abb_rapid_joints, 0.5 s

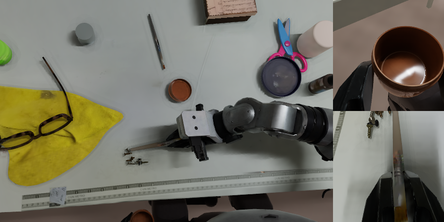R joints -73 -21 55 -7 63 56 23, 182 130 14, -24 74 -63, 97 16 -19, 9. L joints 74 17 21 -11 -26 -45 -60, 12 193 -42, 75 -47 -47, -53 -85 -1, 48. Camera 150 200 698, 14 -8 -99, 0 -100 9
T_ROB_R: MoveAbsJ [-73.3,-20.7,55.1,-6.7,63.4,56.3,23.4], vmax, fine, tool0;
T_ROB_R: g_MoveTo 8.7;
T_ROB_L: MoveAbsJ [73.6,16.7,20.7,-10.9,-25.9,-44.7,-59.9], vmax, fine, tool0;
T_ROB_L: g_MoveTo 48.5;

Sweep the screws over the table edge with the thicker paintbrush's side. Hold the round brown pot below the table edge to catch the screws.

T_ROB_R: MoveAbsJ [-71.0,-19.4,55.7,-13.5,66.5,59.9,18.2], vmax, fine, tool0;
T_ROB_R: g_MoveTo 0.0;
T_ROB_L: MoveAbsJ [71.5,12.9,17.9,-17.6,-18.7,-36.0,-51.5], vmax, fine, tool0;
T_ROB_L: g_MoveTo 37.8;
